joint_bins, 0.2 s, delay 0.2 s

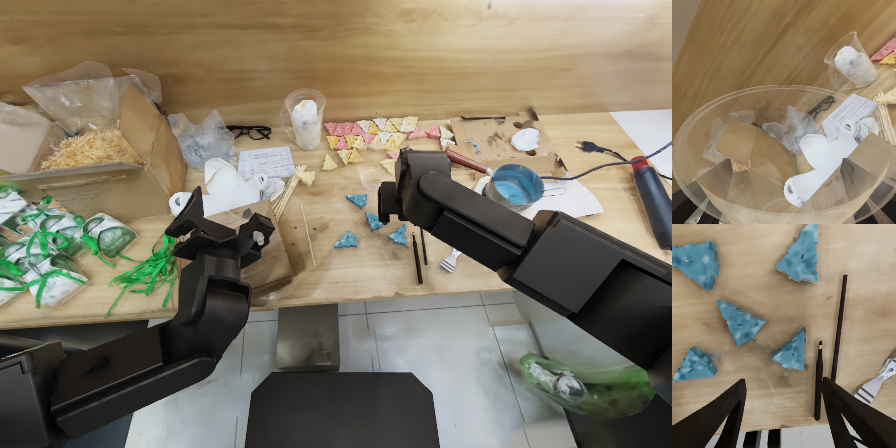R joints -36 19 61 -87 -39 -56 87, 536 -106 75, 8 0 -100, -3 -100 0, 59. L joints 10 -40 -66 108 -41 50 -59, 483 203 203, 99 14 -4, 6 -64 -77, 85. Torso joints 13. Base. Camera 219 28 594, 51 0 -86, 0 -100 1

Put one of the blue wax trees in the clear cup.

128 128 139 135 104 125 106 143 128 128 128 128 128 128 128 202 128 128 128 128
